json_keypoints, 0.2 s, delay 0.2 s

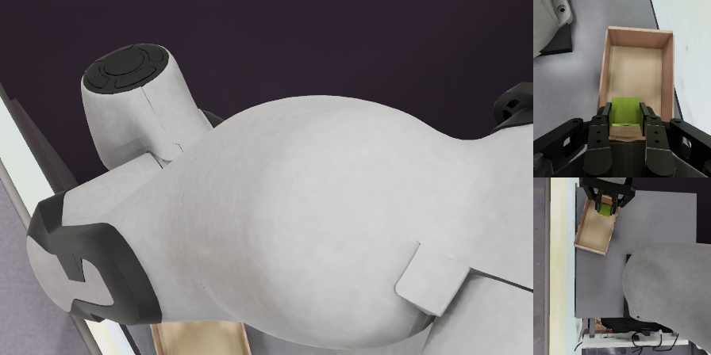R 183 159 80, -40 8 -91, 15 99 2, 29. Camera 27 163 960, 26 -14 -96, -47 -88 0
{"arm": {"points": [231.6, 149.6, 189.3, 179.7, 135.2, 79.3, 187.1, 183.3, 80.3]}}

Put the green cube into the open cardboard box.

{"arm": {"points": [234.0, 158.1, 166.1, 183.7, 160.2, 56.7, 187.4, 180.3, 57.3]}}
